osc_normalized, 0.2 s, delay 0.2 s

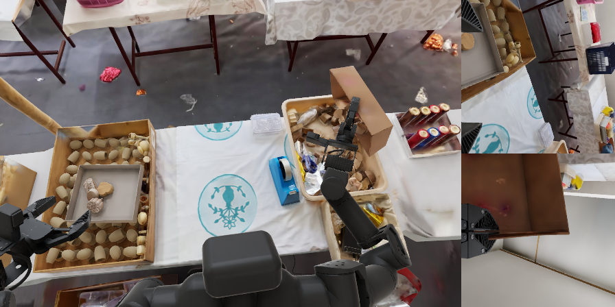R 621 -454 351, 91 -39 17, -9 22 97, 3. L 267 435 434, 75 -31 -58, -39 -92 -1, 108. Camera 56 3 1185, 41 0 -91, -4 -100 -2

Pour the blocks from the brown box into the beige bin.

[-0.021, 0.048, -0.022, -0.057, -0.026, 0.018, 1.00, 0.000, 0.000, 0.000, 0.000, 0.000, 0.000, -1.00]
